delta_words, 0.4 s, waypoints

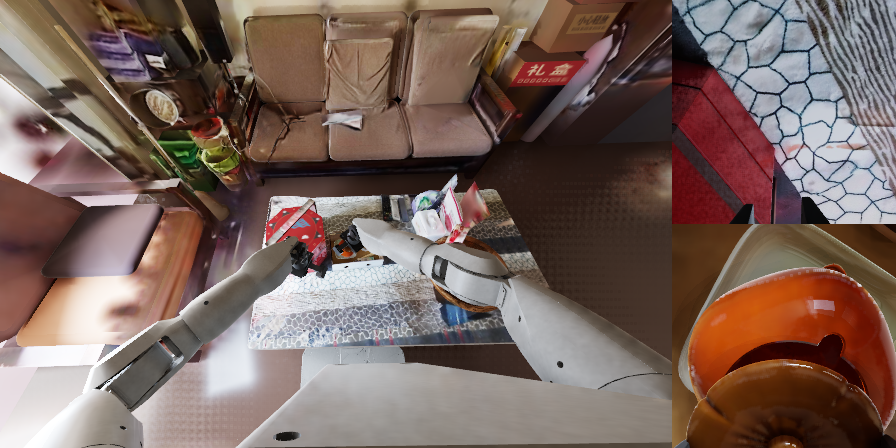R 50 935 447, -13 98 14, -60 -20 78, 64. L -148 825 282, -1 100 0, -39 0 -92, 17. Base. Camera 1035, -2 86 52, 100 2 0

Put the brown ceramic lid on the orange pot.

R right 1 down 6 away 3 tipaway 1 tipleft 1 close 6 L right 0 tipaway 0 open 1 B500500500
